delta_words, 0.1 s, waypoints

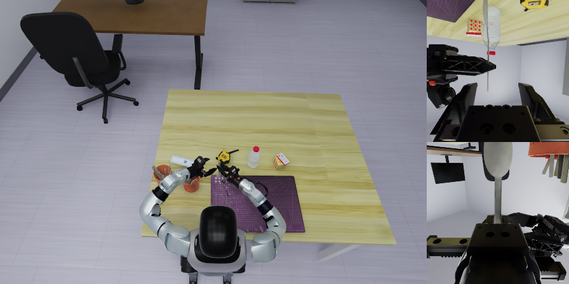R 40 988 551, -72 -1 69, -69 0 -72, 9. L 3 962 545, 78 32 54, -58 4 82, 56. Camera 1184, 1 82 57, 100 -1 0

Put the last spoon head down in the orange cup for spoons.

R down 1 tipaway 0 close 9 L right 15 up 11 near 8 tipaway 2 cw 2 tipleft 1 open 1
